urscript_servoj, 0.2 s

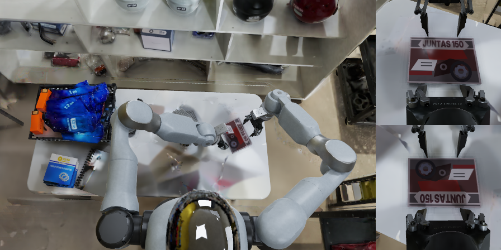R joints 4 42 -67 71 6 6 -67, 477 -290 20, -11 23 -97, 91 40 -1, 72. L joints 162 85 -80 -85 -107 20 -15, 425 -171 12, 19 -44 -88, -91 -41 1, 72. Camera 30 34 1333, 34 -1 -94, 2 -100 1
servoj([0.0715, 0.7295, -1.1682, 1.2391, 0.1125, 0.1122, -1.1706]) # right
rq_move(74) # right
servoj([2.8331, 1.4808, -1.3974, -1.4902, -1.8624, 0.3464, -0.2625]) # left
rq_move(76) # left

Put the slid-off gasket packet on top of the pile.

servoj([0.1102, 0.7248, -1.1524, 1.2998, 0.1349, 0.0827, -1.2166]) # right
rq_move(76) # right
servoj([2.7706, 1.4416, -1.4274, -1.5592, -1.8955, 0.3600, -0.2868]) # left
rq_move(81) # left
